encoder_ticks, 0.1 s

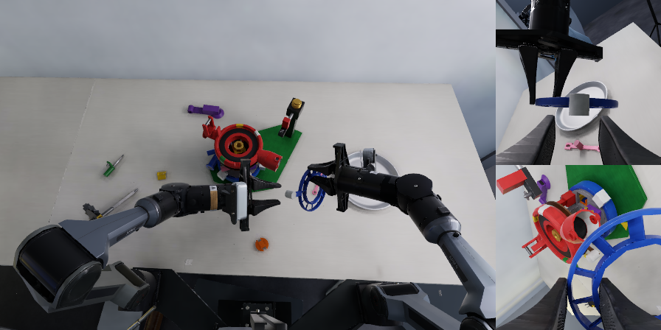R joints 2 72 -38 70 45 20, 271 -124 220, 41 72 -57, -67 -19 -72, 24. L joints -34 88 -33 62 -54 0, 207 -25 233, 17 -96 -21, -82 -2 -58, 33. Camera -17 24 871, 42 2 -91, 5 -100 0
2067,2872,1615,2841,2560,2276,24,1661,3046,1677,2754,1433,2043,33

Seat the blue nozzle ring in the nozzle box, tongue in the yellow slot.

2067,2872,1615,2841,2560,2275,12,1604,3099,1637,2679,1461,2091,33
